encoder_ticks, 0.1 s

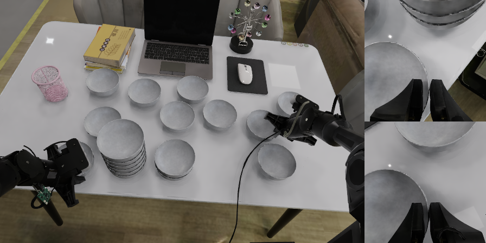R joints -12 105 -60 6 18 17, 407 -354 50, 44 -4 -90, -44 -88 -17, 6. L joints 0 81 -28 -27 30 81, 225 246 48, 32 -20 -93, -84 -51 -17, 8. Camera -9 1 691, 56 -5 -83, 2 -100 7
1916,3247,1363,2118,2258,2238,6,2045,2969,1726,1737,2394,2967,8

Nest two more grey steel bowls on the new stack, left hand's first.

1917,3244,1362,2120,2262,2239,0,2045,2969,1726,1737,2394,2967,0
